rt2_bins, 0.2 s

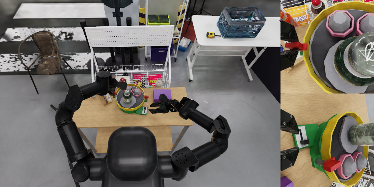R 493 -130 163, 28 72 -64, 93 -36 0, 30. L 599 159 231, 24 -3 -97, -94 22 -24, 13. Camera -147 -31 1361, 54 -1 -84, -2 -100 1

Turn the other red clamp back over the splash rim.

0 131 132 123 126 129 128 173 128 128 129 129 127 127 183
